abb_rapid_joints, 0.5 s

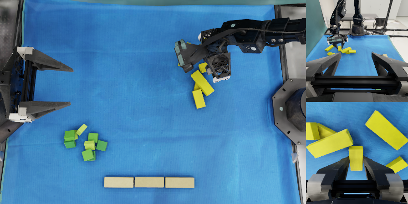R joints -27 10 35 1 45 -43, 147 -185 25, -1 -1 -100, 96 27 -1, 26. L joints 0 -54 70 -1 -11 0, 0 181 278, 0 -99 -10, -100 -1 1, 68. Camera -158 8 801, 23 -2 -97, 0 -100 2
T_ROB_R: MoveAbsJ [-27.0,10.1,35.1,0.5,45.4,-43.0], vmax, fine, tool0;
T_ROB_R: g_MoveTo 26.5;
T_ROB_L: MoveAbsJ [0.2,-53.9,70.4,-1.3,-10.8,0.2], vmax, fine, tool0;
T_ROB_L: g_MoveTo 67.5;

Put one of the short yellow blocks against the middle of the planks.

T_ROB_R: MoveAbsJ [-14.7,3.6,32.0,0.1,54.4,-46.5], vmax, fine, tool0;
T_ROB_R: g_MoveTo 13.3;
T_ROB_L: g_MoveTo 67.6;
